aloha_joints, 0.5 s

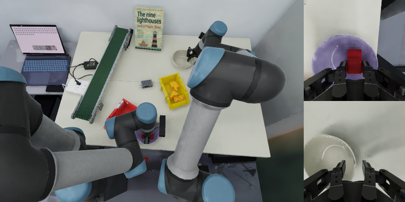R joints -195 -50 90 -131 -77 5, 704 -239 51, 7 21 -97, -33 -92 -22, 36. L joints -247 -86 147 -149 -93 23, 238 8 49, -5 0 -100, -100 1 5, 29. Camera 31 -18 931, 41 1 -91, 5 -100 1
[-4.305, -1.510, 2.559, -2.597, -1.616, 0.410, 0.34, -3.400, -0.878, 1.567, -2.278, -1.344, 0.088, 0.42]

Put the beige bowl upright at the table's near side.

[-4.303, -1.505, 2.559, -2.601, -1.616, 0.411, 0.52, -3.401, -0.880, 1.572, -2.284, -1.344, 0.096, 0.00]
